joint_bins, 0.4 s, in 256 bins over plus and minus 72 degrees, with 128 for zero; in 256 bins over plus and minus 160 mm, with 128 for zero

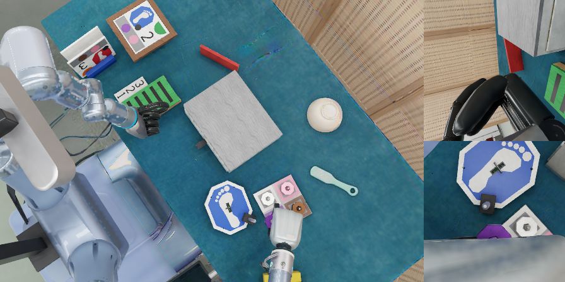R joints 45 -66 -6 -65 -113 47 29, 421 -299 105, -24 32 -92, 75 66 3, 39, tips -23 87 122, -41 118 147, -39 76 93, -50 75 74, -64 75 60. L joints -124 -63 32 -121 9 5 177, 356 146 181, 94 14 -30, -31 8 -95, 21, tips 10 95 118, 34 111 147, 30 71 85, 43 79 70, 57 75 56. Camera 304 -154 1217, 10 14 -99, 82 -58 0

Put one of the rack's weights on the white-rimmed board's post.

126 131 126 123 124 137 135 47 128 128 128 128 128 128 128 128 128 128 128 128 128 128 128 128 128 128 128 128 128 128 67 128 128 128 128 128 128 128 128 128 128 128 128 128 128 128
